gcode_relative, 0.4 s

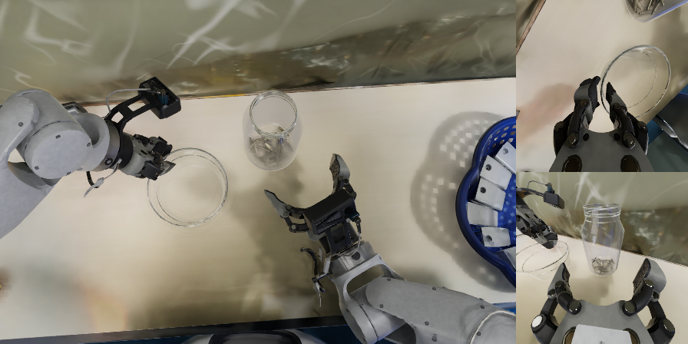R 421 -61 96, 87 50 1, 50 -87 0, 120. L 442 167 53, 10 -43 -90, -68 -69 25, 10. Camera 233 3 797, 25 0 -97, 1 -100 0

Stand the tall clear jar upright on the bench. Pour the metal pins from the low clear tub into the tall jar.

T1 G91 G1 X0.0 Y0.0 Z0.0 A0.0 B0.0 C0.0 S120.6
T2 G91 G1 X-2.7 Y8.4 Z22.0 A0.0 B0.0 C0.0 S39.8
